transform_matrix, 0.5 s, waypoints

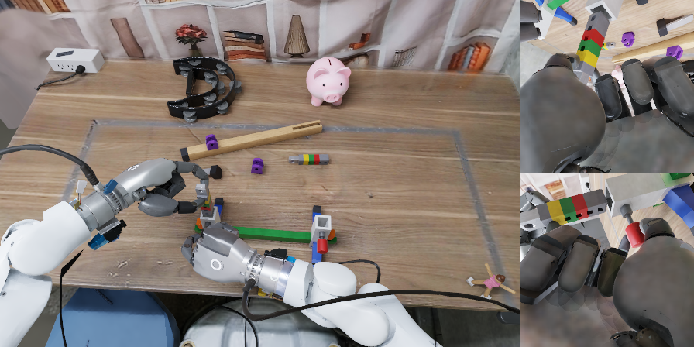R 382 119 96, 73 31 -61, -5 -87 -50, 19, tips -35 -151 232, -35 -178 232, -9 -140 134, 11 -142 126, 27 -153 114. L 436 118 187, -2 -73 -69, 100 -3 0, 18, tips -37 155 225, -38 181 226, -13 148 138, 9 151 137, 24 157 119. Camera 111 -3 786, 53 2 -85, 3 -100 0
right matrix: 0.685 -0.053 0.727 0.382 -0.394 -0.865 0.309 0.119 0.613 -0.498 -0.613 0.096; gripper: 0.019; thumb: -0.035 -0.151 0.232; index: -0.035 -0.178 0.232; middle: -0.009 -0.140 0.134; ring: 0.011 -0.142 0.126; little: 0.027 -0.153 0.114
left matrix: 0.021 1.000 -0.019 0.436 0.687 -0.028 -0.726 0.118 -0.726 0.002 -0.688 0.187; gripper: 0.018; thumb: -0.037 0.155 0.225; index: -0.038 0.181 0.226; middle: -0.013 0.148 0.138; ring: 0.009 0.151 0.137; little: 0.024 0.157 0.119

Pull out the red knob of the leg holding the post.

right matrix: 0.682 -0.054 0.729 0.382 -0.396 -0.865 0.307 0.119 0.614 -0.498 -0.612 0.096; gripper: 0.000
left matrix: 0.017 1.000 -0.021 0.435 0.686 -0.027 -0.727 0.117 -0.728 -0.002 -0.686 0.172; gripper: 0.000
